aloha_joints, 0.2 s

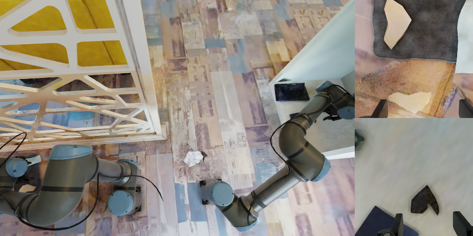R joints -144 -149 -32 -91 91 -9, 400 -1014 119, 0 0 -100, -71 -71 0, 62. L joints -8 -102 -106 -63 91 -27, 199 759 136, -1 1 -100, 95 32 -1, 87. Camera 60 3 1210, 34 -7 -94, -9 -100 4
[-0.134, -1.786, -1.857, -1.093, 1.585, -0.466, 0.99, -2.507, -2.603, -0.554, -1.583, 1.583, -0.155, 0.71]

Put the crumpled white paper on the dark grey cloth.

[-0.306, -1.534, -2.017, -1.182, 1.588, -0.692, 1.00, -2.507, -2.603, -0.554, -1.583, 1.583, -0.155, 0.71]
